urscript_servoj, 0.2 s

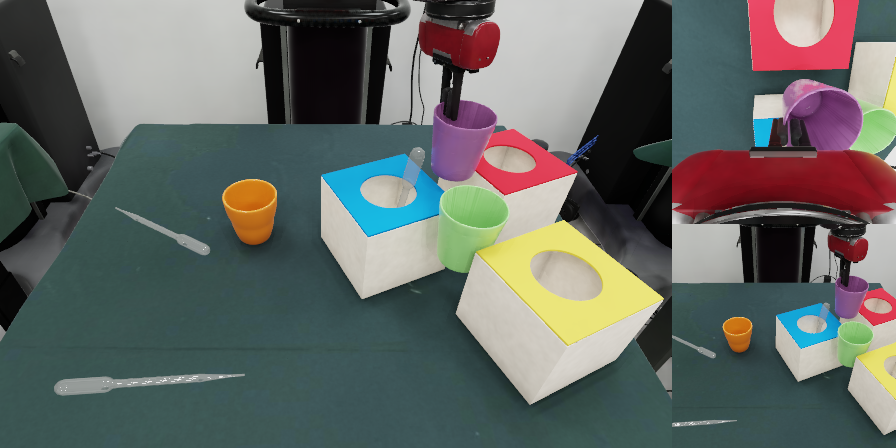R joints -22 -50 29 114 -34 28 18, 550 135 197, 12 5 -99, 91 38 13, 3. Camera 1070 -35 458, -75 5 -66, 4 100 2
servoj([-0.3869, -0.8690, 0.5128, 1.9822, -0.5909, 0.4829, 0.3067])
rq_move(237)

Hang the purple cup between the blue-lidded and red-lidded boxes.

servoj([-0.3601, -0.8064, 0.4801, 1.9496, -0.6301, 0.4565, 0.3327])
rq_move(255)
